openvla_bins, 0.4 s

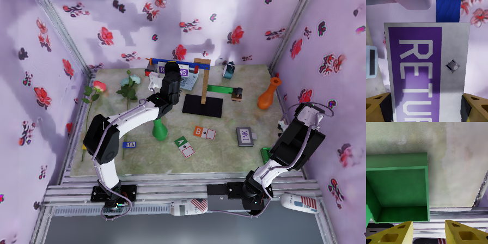R 472 132 913, 3 72 70, 100 -4 0, 28. L -48 -233 903, -2 -78 63, 2 -63 -78, 60. Camera 942, -2 -51 -86

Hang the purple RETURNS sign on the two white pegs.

128 128 128 128 128 128 75 129 124 132 128 127 124 136
